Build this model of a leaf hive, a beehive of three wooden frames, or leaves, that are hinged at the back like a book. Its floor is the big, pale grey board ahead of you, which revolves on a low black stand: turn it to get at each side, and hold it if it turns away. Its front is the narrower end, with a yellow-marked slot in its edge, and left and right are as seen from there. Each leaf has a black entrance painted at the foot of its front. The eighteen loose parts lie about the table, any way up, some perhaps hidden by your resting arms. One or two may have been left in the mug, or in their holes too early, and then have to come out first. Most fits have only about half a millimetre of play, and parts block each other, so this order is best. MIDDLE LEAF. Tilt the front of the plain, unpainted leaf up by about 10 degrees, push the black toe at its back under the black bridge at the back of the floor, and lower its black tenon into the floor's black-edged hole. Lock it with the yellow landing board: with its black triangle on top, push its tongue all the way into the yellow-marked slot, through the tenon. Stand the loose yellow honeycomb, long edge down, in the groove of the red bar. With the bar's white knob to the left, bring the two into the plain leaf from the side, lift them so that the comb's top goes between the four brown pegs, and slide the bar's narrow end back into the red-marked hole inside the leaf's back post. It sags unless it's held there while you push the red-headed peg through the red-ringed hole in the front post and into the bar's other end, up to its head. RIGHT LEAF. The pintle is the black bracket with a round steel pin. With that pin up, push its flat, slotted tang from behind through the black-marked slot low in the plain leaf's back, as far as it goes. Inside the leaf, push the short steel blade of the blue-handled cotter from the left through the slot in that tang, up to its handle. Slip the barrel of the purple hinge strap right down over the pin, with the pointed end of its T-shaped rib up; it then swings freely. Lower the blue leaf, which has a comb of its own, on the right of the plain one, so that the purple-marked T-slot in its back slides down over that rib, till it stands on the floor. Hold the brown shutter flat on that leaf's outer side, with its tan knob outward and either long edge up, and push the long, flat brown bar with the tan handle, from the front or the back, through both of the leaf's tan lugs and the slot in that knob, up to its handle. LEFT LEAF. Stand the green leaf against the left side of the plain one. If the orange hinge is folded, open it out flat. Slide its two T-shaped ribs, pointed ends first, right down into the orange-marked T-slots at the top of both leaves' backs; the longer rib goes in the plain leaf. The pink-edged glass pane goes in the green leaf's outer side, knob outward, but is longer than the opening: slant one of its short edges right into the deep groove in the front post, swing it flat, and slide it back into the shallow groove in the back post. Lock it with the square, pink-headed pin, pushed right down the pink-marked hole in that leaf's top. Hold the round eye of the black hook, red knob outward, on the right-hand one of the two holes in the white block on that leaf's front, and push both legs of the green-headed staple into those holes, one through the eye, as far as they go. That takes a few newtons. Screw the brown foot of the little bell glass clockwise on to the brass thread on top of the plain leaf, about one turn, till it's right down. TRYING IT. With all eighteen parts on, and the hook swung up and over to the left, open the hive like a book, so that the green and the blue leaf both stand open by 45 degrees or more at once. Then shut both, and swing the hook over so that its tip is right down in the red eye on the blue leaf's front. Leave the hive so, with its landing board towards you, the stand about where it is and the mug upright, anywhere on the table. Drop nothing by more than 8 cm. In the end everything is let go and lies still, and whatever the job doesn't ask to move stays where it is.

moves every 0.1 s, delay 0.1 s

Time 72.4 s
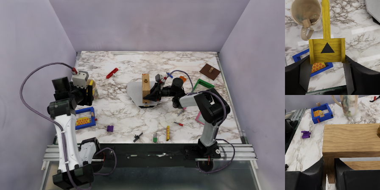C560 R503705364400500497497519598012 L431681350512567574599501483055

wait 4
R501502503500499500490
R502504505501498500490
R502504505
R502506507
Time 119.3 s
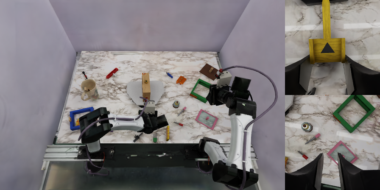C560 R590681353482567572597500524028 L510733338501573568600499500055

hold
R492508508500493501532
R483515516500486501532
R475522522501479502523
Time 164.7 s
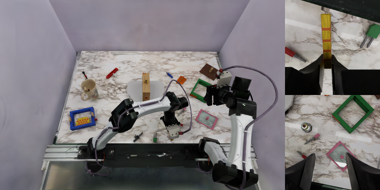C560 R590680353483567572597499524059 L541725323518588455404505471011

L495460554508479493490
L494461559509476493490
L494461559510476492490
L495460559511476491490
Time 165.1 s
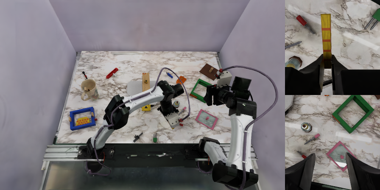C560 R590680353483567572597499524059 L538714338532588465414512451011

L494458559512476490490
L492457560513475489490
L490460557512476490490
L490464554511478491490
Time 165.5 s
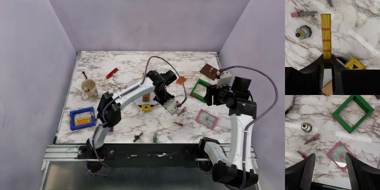C560 R590680353483567572597499524059 L533703353546587481429524434011

L491472546509481493490
L490476545508481494490
L488475546508481493490
L488474545509482493490
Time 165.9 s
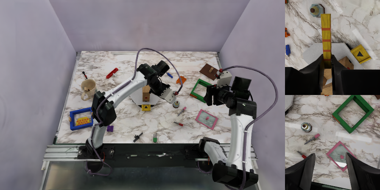C560 R590680353483567572597499524059 L528698363552585493443528423011

L485470547509481492490
L484469547510481492490
L486471543509482492490
L483470545509481492490
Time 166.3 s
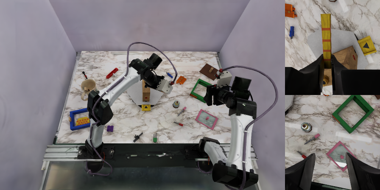C560 R590680353483567572597499524059 L521692374557582505459533415011

L481470546509480492490
L481471544509481493490
L478474546509480493490
L476477547508480493490
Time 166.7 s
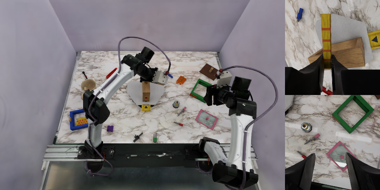C560 R590680353483567572597499524059 L514688383558580516476536410011

L478480544507481494490
L474484545506480494490
L473487545506480494490
L475488543506481494490
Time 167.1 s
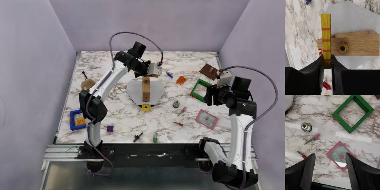C560 R590680353483567572597499524059 L505686391558577526494536407011

L472494544504481495490
L471502542502481496490
L471506541501482497490
L469512542500481497490
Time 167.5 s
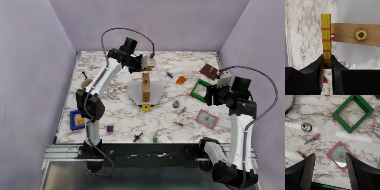C560 R590680353483567572597499524059 L496685400556575535512535407011

L468517543499481497490
L468522543498481498490
L466529542497481498490
L465533541496482498490
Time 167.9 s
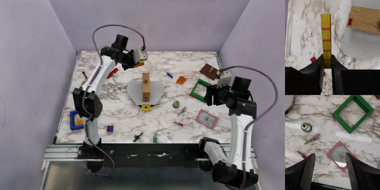C560 R590680353483567572597499524059 L485687407552574542529531409011

L466532539496482498490
L465537536495483498490
L466542534494483498490
L466545532493484498490
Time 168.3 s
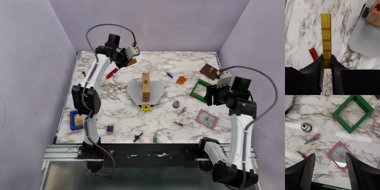C560 R590680353483567572597499524059 L474692414548575546545524414011

L476538526495488499490
L475539524495488499490
L473539523495488499490
L466543525494486498490
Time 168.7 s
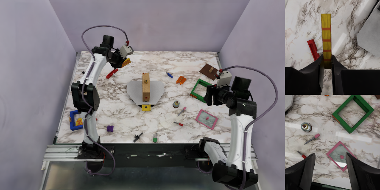C560 R590680353483567572597499524059 L466699417544577546555518418011

L472539523495488499490
L470542520494487498490
L471542518494487498490
L468543518494487497490
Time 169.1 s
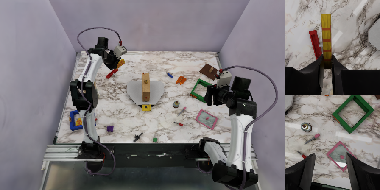C560 R590680353483567572597499524059 L456706420540579547565511425011

L469545518493487497490
L468544516494488498490
L474539513495490498490
L483532512497493498490
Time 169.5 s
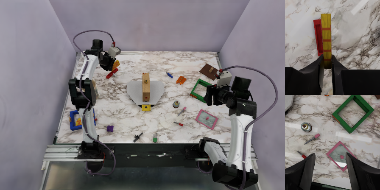C560 R590680353483567572597499524059 L447714422536581546574505433011

L488529512498495499490
L491530512498496499490
L491531511498496499490
L491531510498496499490
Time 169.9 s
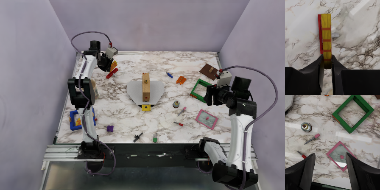C560 R590680353483567572597499524059 L444716422535581547577503437011

L493531509498497499490
L495530510
L496531510
L497529509
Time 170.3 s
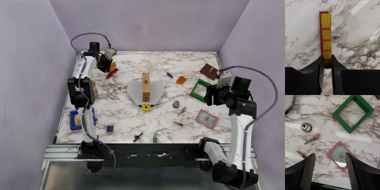C560 R590680353483567572597499524059 L443719423535581547579502438011

L497526509
L497523509
L497522509
L497522509
